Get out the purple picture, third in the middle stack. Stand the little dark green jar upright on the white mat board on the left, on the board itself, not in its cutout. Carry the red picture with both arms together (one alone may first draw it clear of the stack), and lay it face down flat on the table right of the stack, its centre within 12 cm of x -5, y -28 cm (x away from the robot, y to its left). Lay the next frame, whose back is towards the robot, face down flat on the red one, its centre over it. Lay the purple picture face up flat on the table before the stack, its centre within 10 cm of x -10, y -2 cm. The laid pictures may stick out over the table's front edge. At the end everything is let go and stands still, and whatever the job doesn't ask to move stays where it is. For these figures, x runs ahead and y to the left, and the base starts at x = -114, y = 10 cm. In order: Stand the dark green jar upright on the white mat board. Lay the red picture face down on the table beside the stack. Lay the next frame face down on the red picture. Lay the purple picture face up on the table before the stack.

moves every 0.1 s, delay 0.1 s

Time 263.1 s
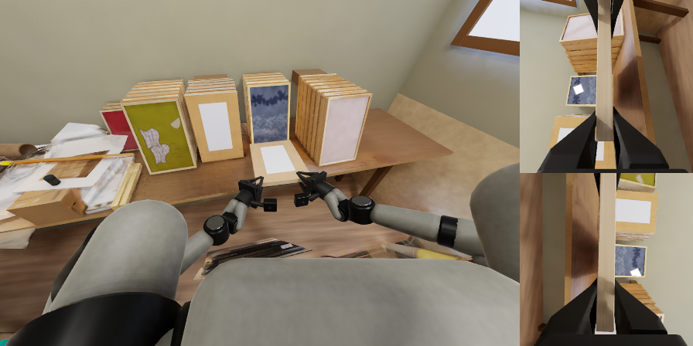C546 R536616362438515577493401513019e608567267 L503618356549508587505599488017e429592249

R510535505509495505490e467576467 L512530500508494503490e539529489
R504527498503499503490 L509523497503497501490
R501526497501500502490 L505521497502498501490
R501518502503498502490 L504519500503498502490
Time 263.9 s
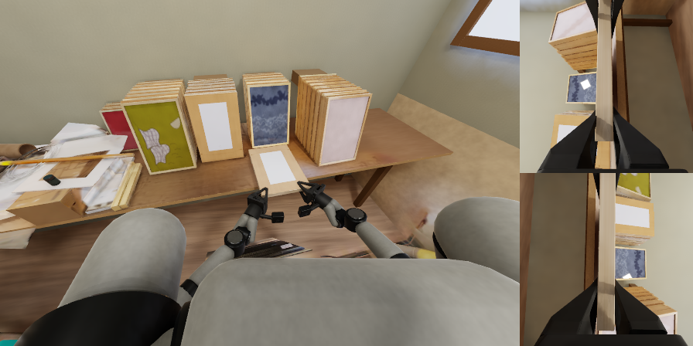C546 R539633365432504573498400503019e588599256 L507633357542502591501600497017e446603246

R500507500e474515495 L503509498
R499509500 L503509498
R497510499 L502510498e515507493
R498508498e469513498 L502507498e517507491
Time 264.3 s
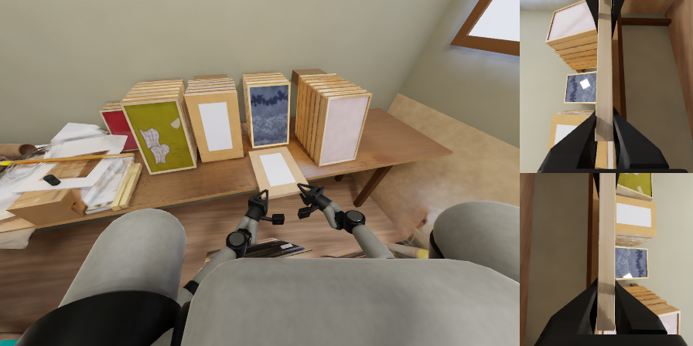C546 R539634366432502574498400501019e579603255 L507635358542501591501600499017e448604245

R499509498e466513498 L503509497
R499511498 L503510497
R497508498 L502509497
R499507498e501505499 L503508496e505507494
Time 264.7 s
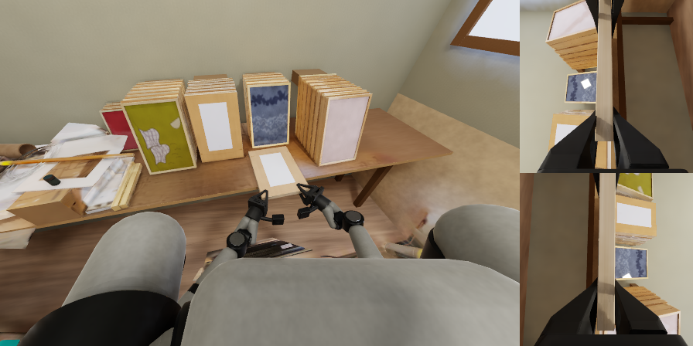C546 R539635366432502573498400501019e572607255 L507636358541500591501600500017e451606244

R499506498e503504499 L503507496e504507494
R500507497 L503509496
R500506497 L502508496
R500505498 L502508496
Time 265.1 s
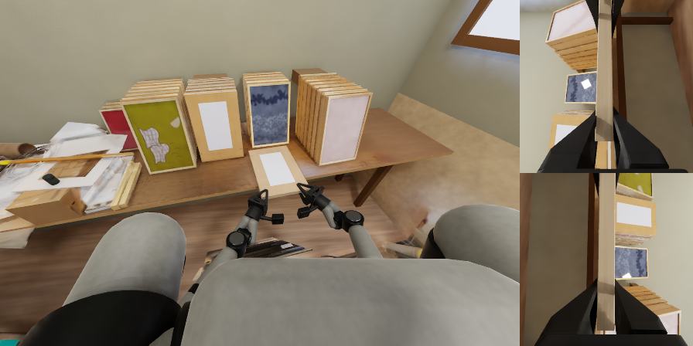C545 R539636365433501574499400500019e571608253 L506636357542500591501600500017e451607242

R499505498 L503505496
R499504498 L502505497
R499503498 L501504497
R499504498 L501504498
R499503499 L501504498
